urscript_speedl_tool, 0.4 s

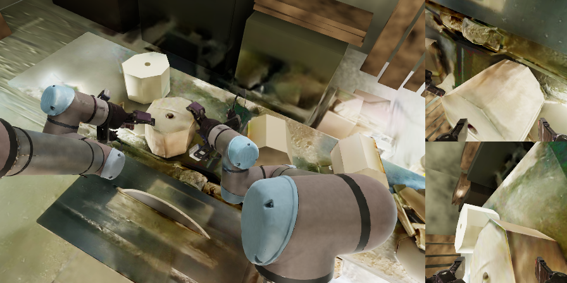R 12 729 662, -44 46 77, 39 87 -30, 88. L -151 744 635, 59 70 41, -81 55 21, 88. Camera 868, 8 78 61, 99 -11 0

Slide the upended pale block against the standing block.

speedl(in_tool([0.009, -0.016, -0.039, -0.02, -0.02, 0.15]), a=5) # right
rq_move(0) # right
speedl(in_tool([0.050, -0.026, 0.000, -0.22, -0.06, 0.16]), a=5) # left
rq_move(0) # left
